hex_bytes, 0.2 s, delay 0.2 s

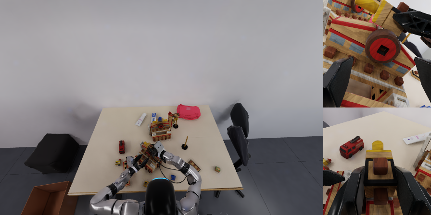R -68 829 421, -76 26 59, 61 0 79, 31. L -115 874 366, 64 1 77, 67 -50 -55, 72. Camera 1004, 0 72 70, 100 -1 0

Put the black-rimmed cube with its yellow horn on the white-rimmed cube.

7A78028098037DC80BFFF8008008008008008001E8
